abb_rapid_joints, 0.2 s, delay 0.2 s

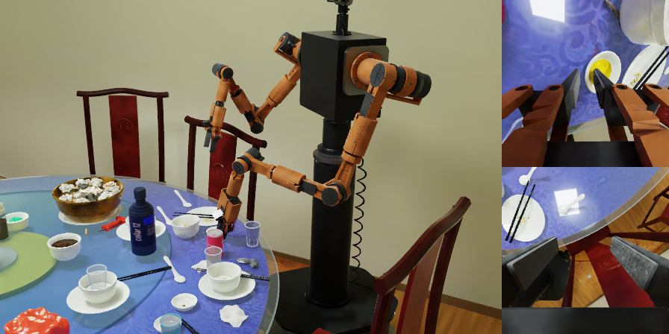R joints 122 -66 -84 -117 30 133 8, 377 -395 203, 26 2 -96, 3 -100 -1, 72. L joints -106 -97 139 -85 -19 78 -63, 453 23 25, 9 -40 -91, 21 -89 41, 20. Camera 932 1685 909, -31 -88 -34, -94 34 0
T_ROB_R: MoveAbsJ [121.7,-66.2,-84.3,-116.7,30.2,132.7,7.5], vmax, fine, tool0;
T_ROB_R: g_MoveTo 72.2;
T_ROB_L: MoveAbsJ [-105.5,-96.7,139.4,-85.2,-18.7,78.1,-63.4], vmax, fine, tool0;
T_ROB_L: g_MoveTo 20.4;

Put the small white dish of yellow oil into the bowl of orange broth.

T_ROB_L: MoveAbsJ [-105.8,-95.9,141.1,-84.7,-19.1,76.6,-64.5], vmax, fine, tool0;
T_ROB_L: g_MoveTo 6.1;
